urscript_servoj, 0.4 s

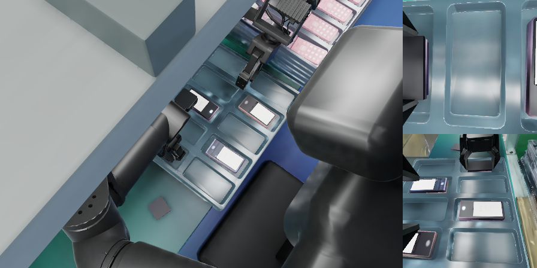R joints -77 -78 105 -119 -140 40 -21, 293 -180 154, 1 60 -80, 1 -80 -60, 54. L joints -75 19 -108 -95 54 69 -15, 377 68 17, 1 2 -100, -100 -4 -1, 76. Camera 146 206 944, 18 -24 -95, -80 -60 0
servoj([-1.3444, -1.3583, 1.8251, -2.0702, -2.4515, 0.7039, -0.3653]) # right
rq_move(126) # right
servoj([-1.3084, 0.3301, -1.8922, -1.6519, 0.9355, 1.2043, -0.2549]) # left
rq_move(73) # left

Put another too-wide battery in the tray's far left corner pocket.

rq_move(125) # right
servoj([-1.3072, 0.3282, -1.8963, -1.6510, 0.9325, 1.2004, -0.2619]) # left
rq_move(37) # left
